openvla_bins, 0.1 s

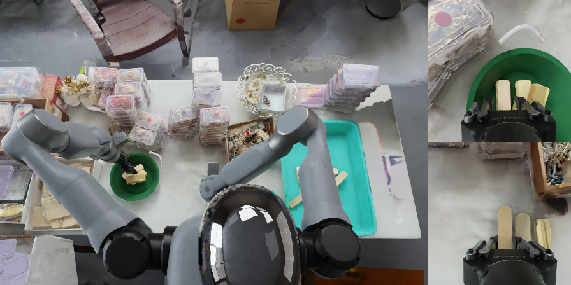R -9 174 1325, -2 6 100, 100 2 2, 27. L -343 114 1337, 23 39 89, 51 73 -46, 40. Camera 1329, 1 -35 -94

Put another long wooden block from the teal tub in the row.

128 129 130 128 128 128 57 128 129 129 128 128 128 89
